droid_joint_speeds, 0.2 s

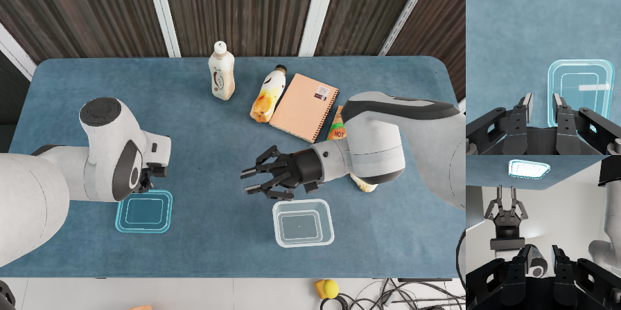R joints -27 32 23 -123 63 91 -17, 446 -39 183, -28 96 -3, -96 -28 -3, 27. L joints -9 12 6 -140 -2 151 44, 488 223 79, 0 0 -100, -100 1 0, 27. Camera 198 -20 873, 41 3 -91, 3 -100 -2

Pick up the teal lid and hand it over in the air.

[0.01, -0.01, 0.00, 0.00, -0.02, 0.00, 0.01, 0.69, 0.00, 0.00, 0.00, 0.01, 0.00, 0.00, 0.00, 0.68]
